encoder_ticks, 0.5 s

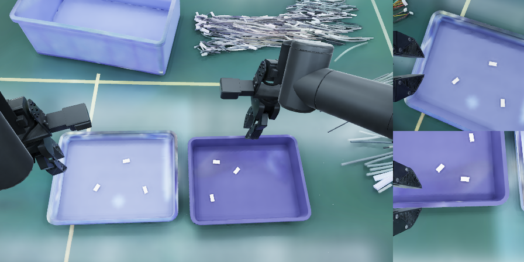R joints -96 -32 123 -74 -41 30 58, 516 -203 104, -13 11 -99, 99 -1 -14, 32. L joints -77 61 -86 -123 11 80 -64, 404 292 165, 1 0 -100, -94 -34 -1, 29. Camera 160 -8 872, 42 -5 -91, -3 -100 4
951,1680,3445,1202,1582,2391,2703,32,1172,2746,1068,649,2175,2958,1321,29

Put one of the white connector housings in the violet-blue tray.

944,1622,3417,1128,1485,2548,2617,36,1223,2610,1055,760,2160,2935,1367,28
